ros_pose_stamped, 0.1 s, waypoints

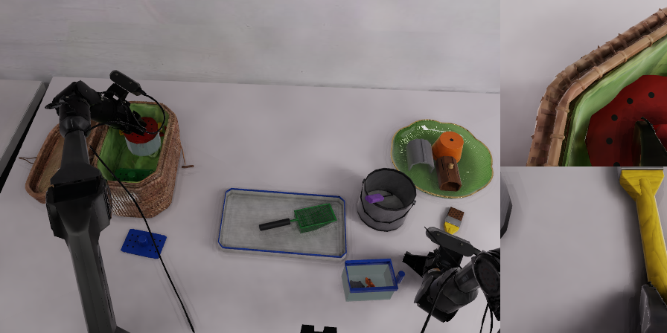R 293 -321 13, 69 -33 -65, -43 -90 1, 12. L 577 375 99, 49 -33 -81, -58 -81 -1, 18. Camera -217 56 957, 62 4 -78, 6 -100 0
right_pose: {position: {x: 0.2930, y: -0.3212, z: 0.0134}, orientation: {x: 0.886, y: -0.197, z: 0.409, w: 0.097}}
right_gripper: {position: 0.0120}
left_pose: {position: {x: 0.5767, y: 0.3755, z: 0.0988}, orientation: {x: 0.905, y: -0.291, z: 0.298, w: 0.088}}
left_gripper: {position: 0.0180}

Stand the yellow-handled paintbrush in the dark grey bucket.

right_pose: {position: {x: 0.2933, y: -0.3217, z: 0.0124}, orientation: {x: 0.884, y: -0.201, z: 0.411, w: 0.095}}
right_gripper: {position: 0.0000}
left_pose: {position: {x: 0.5737, y: 0.3729, z: 0.0926}, orientation: {x: 0.904, y: -0.299, z: 0.293, w: 0.088}}
left_gripper: {position: 0.0299}
